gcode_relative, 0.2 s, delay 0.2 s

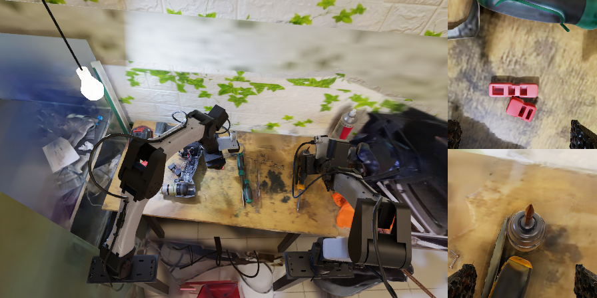R 349 -336 88, 68 5 -73, 7 -100 0, 69. L 374 11 54, 1 -23 -97, -98 -20 3, 76. Camera -140 7 938, 53 -2 -84, -2 -100 1

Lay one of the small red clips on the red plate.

T1 G91 G1 X0.2 Y-0.2 Z-0.3 A0.0 B0.0 C0.0 S70.1
T2 G91 G1 X-0.4 Y0.5 Z-0.3 A0.0 B0.0 C0.0 S74.9
